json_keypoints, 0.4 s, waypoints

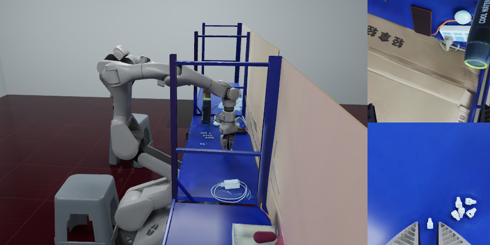R 603 -76 21, 0 -1 -100, 79 61 0, 20. L 350 341 305, 92 1 -38, -14 94 -32, 119. Camera 550 -1761 798, -11 93 -34, 99 11 0
{"right": {"points": [602.9, -74.9, 140.7, 587.5, -88.3, 20.7, 618.9, -63.9, 20.6]}, "left": {"points": [238.7, 339.8, 351.0, 339.5, 406.6, 283.2, 359.7, 276.3, 327.3]}}

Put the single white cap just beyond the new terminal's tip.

{"right": {"points": [603.0, -72.2, 135.5, 587.1, -85.7, 15.5, 620.0, -59.8, 15.5]}}
